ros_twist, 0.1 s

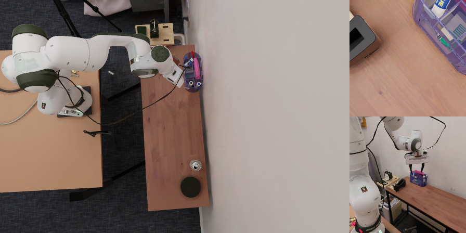R 513 47 238, 6 7 -100, 75 -66 0, 87. Camera 510 -334 1456, 2 14 -99, 100 -9 1

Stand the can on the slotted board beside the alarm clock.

twist: {linear: {x: 0.040, y: -0.298, z: -0.026}, angular: {x: 0.06, y: -0.10, z: -0.74}}
gripper: {position: 0.088}
